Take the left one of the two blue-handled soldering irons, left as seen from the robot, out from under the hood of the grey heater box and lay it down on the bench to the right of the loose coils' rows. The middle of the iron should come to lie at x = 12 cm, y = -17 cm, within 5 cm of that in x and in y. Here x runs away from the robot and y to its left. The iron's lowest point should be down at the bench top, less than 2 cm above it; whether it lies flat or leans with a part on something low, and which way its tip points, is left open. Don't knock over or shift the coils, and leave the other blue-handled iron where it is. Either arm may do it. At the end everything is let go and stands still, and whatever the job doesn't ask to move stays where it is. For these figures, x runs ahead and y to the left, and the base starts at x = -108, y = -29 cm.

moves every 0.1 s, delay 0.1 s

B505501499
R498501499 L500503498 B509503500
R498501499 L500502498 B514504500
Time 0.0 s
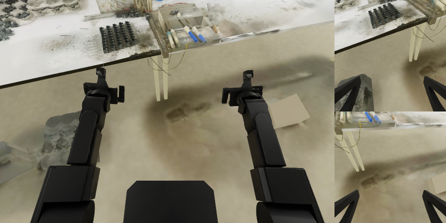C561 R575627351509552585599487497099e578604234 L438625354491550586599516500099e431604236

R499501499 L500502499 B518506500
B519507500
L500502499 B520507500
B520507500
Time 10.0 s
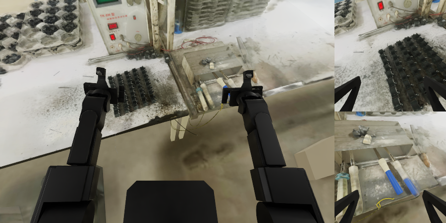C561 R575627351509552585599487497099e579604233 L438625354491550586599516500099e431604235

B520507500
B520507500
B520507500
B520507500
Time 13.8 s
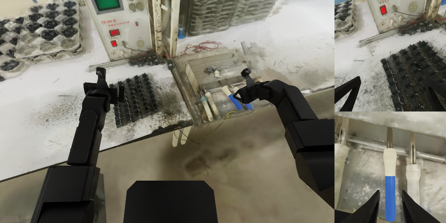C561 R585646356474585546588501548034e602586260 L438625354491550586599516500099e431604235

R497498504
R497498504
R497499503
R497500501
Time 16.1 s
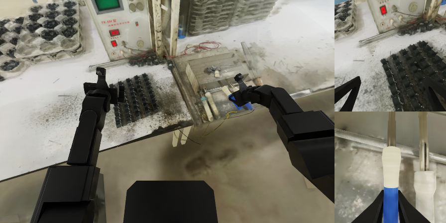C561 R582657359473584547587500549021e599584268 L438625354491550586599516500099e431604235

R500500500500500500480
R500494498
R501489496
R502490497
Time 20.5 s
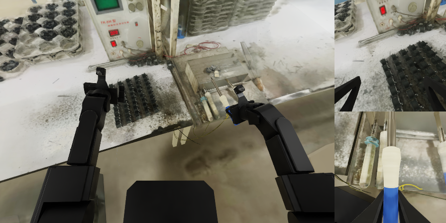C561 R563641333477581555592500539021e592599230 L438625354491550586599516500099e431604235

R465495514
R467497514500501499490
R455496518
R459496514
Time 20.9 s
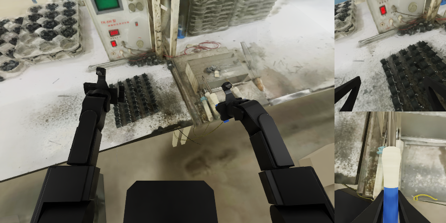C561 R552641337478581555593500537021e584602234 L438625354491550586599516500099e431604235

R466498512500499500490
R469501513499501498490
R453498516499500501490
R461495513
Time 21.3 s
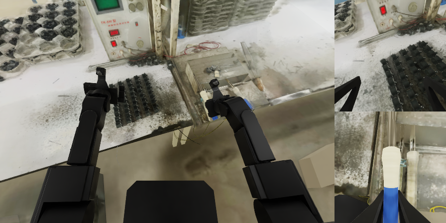C561 R541641340480582554594500535021e576604239 L438625354491550586599516500099e431604235

R466498513500499500490
R468503514499501498490
R453503515498500500490
R460498511
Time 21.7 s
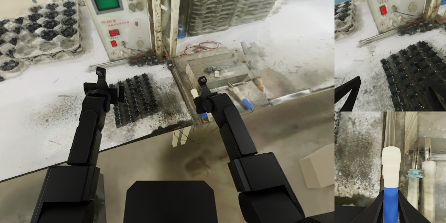C561 R531643344482583553595500532021e568605244 L438625354491550586599516500099e431604235

R466503510498499500490
R470512511496501497490
R458515513495499498490e478492530
R452516511495498499490e479490532
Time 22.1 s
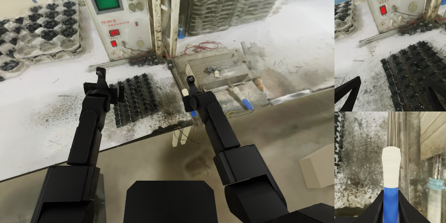C561 R521648346485586549596500530021e559604251 L438625354491550586599516500099e431604235

R461519511495498498490
R467522508494499498490
R475523504496499498490
R483523503
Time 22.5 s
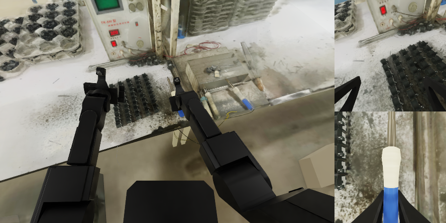C561 R510656349485589544596501529021e554601259 L438625354491550586599516500099e431604235

R493521502e501493516
R495517502e503492517
R496509505501496497490
R500506507
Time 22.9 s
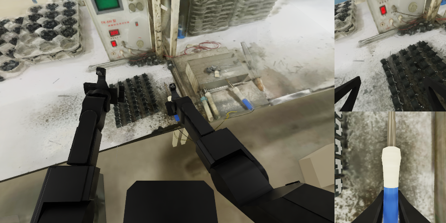C561 R508664348486589543596501529021e552599262 L438625354491550586599516500099e431604235

R499504505500499499540
R499503501499499499540
R499503499499499498538
R499501501500499498517
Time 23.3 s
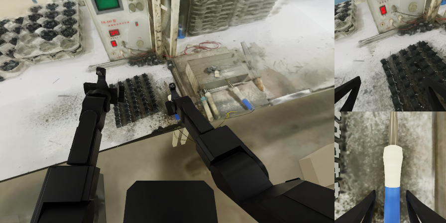C561 R508664349486589544596501530061e552599264 L438625354491550586599516500099e431604235

R498501501
R498501501
R498501501
hold
R499489499
R500476497
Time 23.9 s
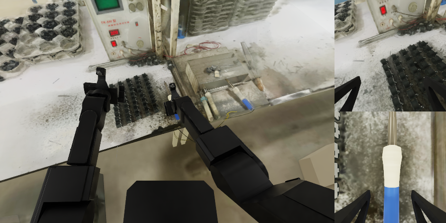C561 R508664349486590541595501530064e553599263 L438625354491550586599516500099e431604235

R501458494
R502452484e520508481
R503456477503499501500e522508479
R503459478503498501500
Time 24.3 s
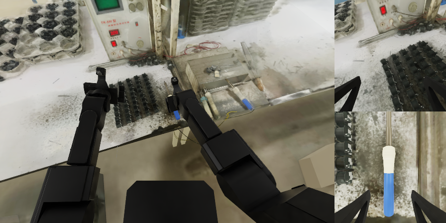C561 R512648344488590542596500529064e558601258 L438625354491550586599516500099e431604235

R498474487503498501500
R493489494503498501500
R496500497
R497503496
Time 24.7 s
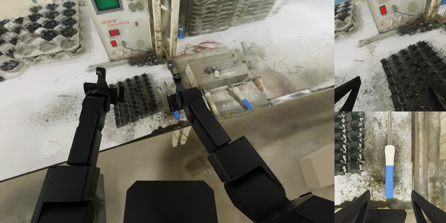C561 R512641342486589544596501530064e561602255 L438625354491550586599516500099e431604235

R497503496
R497503496
R497503496
R498503497
R499501498
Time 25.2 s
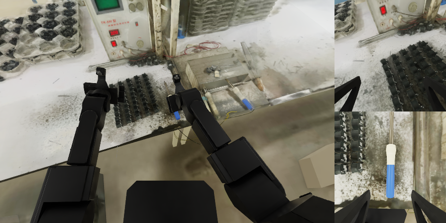C561 R511641341486589543595501530064e561602255 L438625354491550586599516500099e431604235

hold
hold
hold
hold
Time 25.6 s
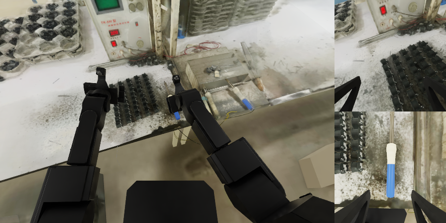C561 R511642341486589543595500530064e561602254 L438625354491550586599516500099e431604235

hold
hold
hold
hold
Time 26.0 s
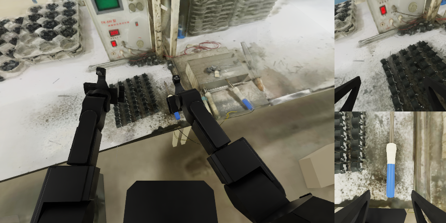C561 R511642340486589543595500530064e561602254 L438625354491550586599516500099e431604235

hold
hold
hold
hold
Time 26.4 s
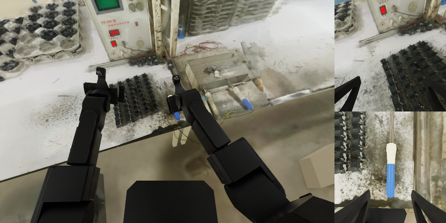C561 R511642340486589543595500530064e561602254 L438625354491550586599516500099e431604235

done
